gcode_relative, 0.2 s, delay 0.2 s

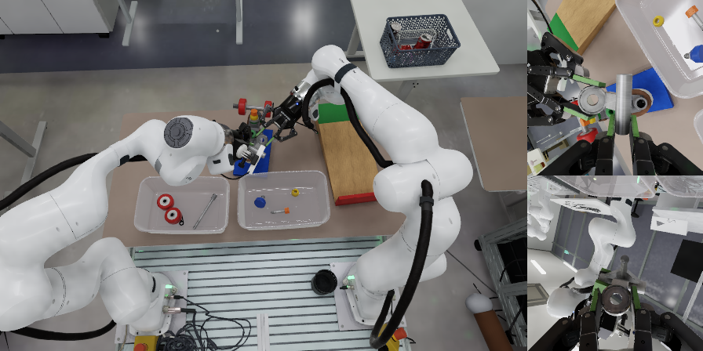R 394 -25 315, -66 72 -23, -64 -69 -34, 36. L 368 25 316, 37 -41 -83, -66 51 -55, 18. Camera -146 5 1179, 43 -3 -90, -5 -100 1

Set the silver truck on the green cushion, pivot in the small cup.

T1 G91 G1 X0.4 Y-0.3 Z0.3 A0.0 B0.0 C0.0 S51.5
T2 G91 G1 X0.1 Y-0.4 Z0.0 A0.0 B0.0 C0.0 S0.3
